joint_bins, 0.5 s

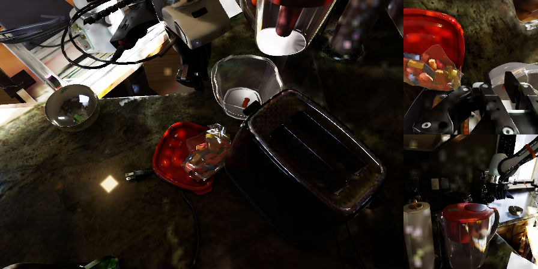R joints 12 -15 -21 -147 1 140 -34, 454 -49 136, 9 8 -99, -41 91 4, 25. Camera 687 -307 568, -30 34 -89, 75 66 0

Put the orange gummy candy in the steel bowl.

131 163 103 152 173 130 49 70
